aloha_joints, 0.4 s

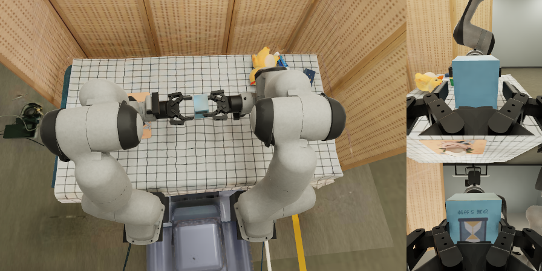R joints 12 19 -17 -140 84 82 -24, 407 -29 211, -7 100 0, -100 -7 0, 63. L joints -13 14 17 -148 -92 86 116, 402 26 214, 8 -100 1, -100 -8 0, 85. Camera -47 2 1170, 32 -2 -95, -2 -100 1
[-0.221, 0.242, 0.295, -2.582, -1.605, 1.503, 2.028, 1.00, 0.201, 0.324, -0.290, -2.447, 1.467, 1.432, -0.419, 0.74]

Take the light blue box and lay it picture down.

[-0.244, 0.241, 0.287, -2.581, -1.632, 1.515, 2.025, 1.00, 0.201, 0.324, -0.290, -2.447, 1.467, 1.432, -0.419, 0.27]
